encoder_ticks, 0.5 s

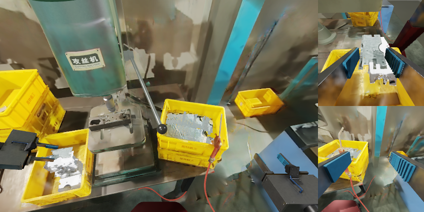R joints 47 -94 81 124 -34 -12 -153, 270 -387 363, 94 1 -33, 1 -100 -1, 74. L joints -114 -52 88 -41 -85 99 115, 344 469 242, 11 -82 -57, -99 -14 1, 50. Torso joints 333. Base. Camera 58 1 882, 66 0 -75, 0 -100 0
2583,984,2965,3455,1667,1910,302,74,751,1460,3048,1583,1080,3175,3354,50,333,0,0,2048

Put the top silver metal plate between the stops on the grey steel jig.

2583,984,2965,3455,1667,1910,302,74,589,1334,2844,1359,1339,3362,3067,46,333,0,0,2048
